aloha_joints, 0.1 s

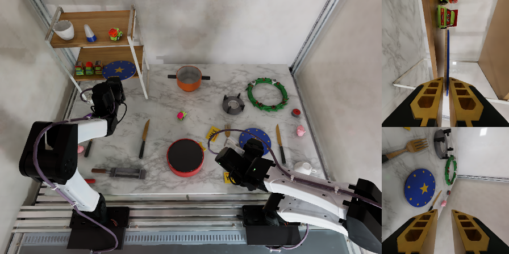R joints 54 61 27 -34 63 -24, 229 -250 135, 81 -41 -43, 38 -19 90, 21. L joints -5 99 46 44 -9 -89, 495 279 192, 98 5 -17, 17 0 99, 6. Camera -109 -6 850, 50 -1 -86, -1 -100 1
[-0.080, 1.734, 0.803, 0.761, -0.156, -1.561, 0.06, 0.950, 1.066, 0.465, -0.589, 1.098, -0.419, 0.22]

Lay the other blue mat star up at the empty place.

[-0.087, 1.710, 0.796, 0.771, -0.170, -1.562, 0.00, 0.950, 1.066, 0.465, -0.589, 1.098, -0.419, 0.23]
